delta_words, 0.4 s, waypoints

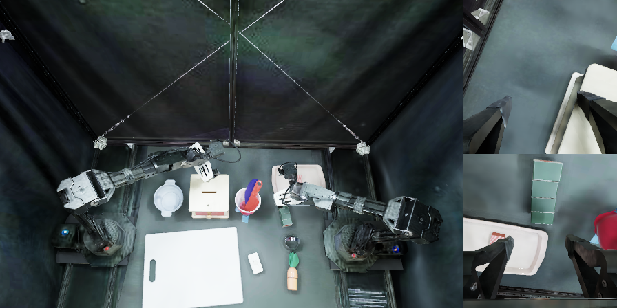R 227 1138 361, -10 97 20, -97 -5 -25, 64. L -58 1101 490, 49 83 27, 41 6 -91, 65. Camera 1229, 1 90 44, 100 -1 0

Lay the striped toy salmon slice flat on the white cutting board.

R right 73 down 44 away 99 tipnear 13 cw 20 tipright 5 L right 0
